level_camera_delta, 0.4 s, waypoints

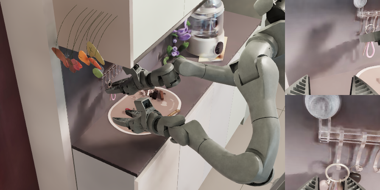R -144 1163 1594, -74 51 43, 47 -6 88, 32. L -84 1135 1363, -61 41 68, 75 1 67, 58. Camera 1327, 0 60 80, 100 0 0

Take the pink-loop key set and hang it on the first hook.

R491502508501500501497 L500500500500500500501
